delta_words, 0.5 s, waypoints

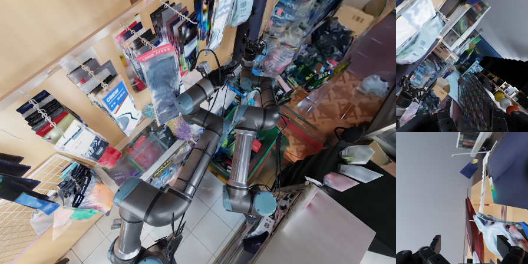R 322 860 922, -4 -99 17, -69 15 71, 87. L 167 688 566, 74 6 68, 52 -69 -51, 50. Camera 1252, 0 94 35, 100 0 0

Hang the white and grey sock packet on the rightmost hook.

R right 1 up 1 near 2 tipaway 0 open 1 L right 0 close 1
